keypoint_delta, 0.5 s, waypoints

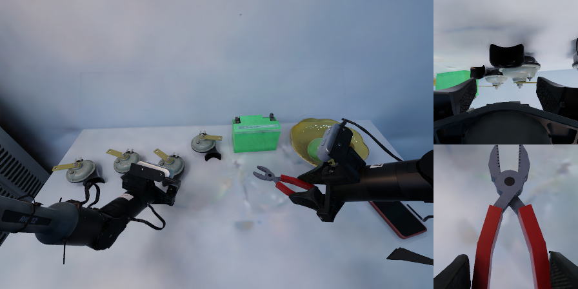R 162 379 233, -59 72 37, 55 1 84, 46. L -168 476 327, 28 52 81, -94 -2 35, 85. Camera 548, -3 72 70, 100 4 0

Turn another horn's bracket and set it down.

R500500500502500504497499496 L490505486495511495504506493
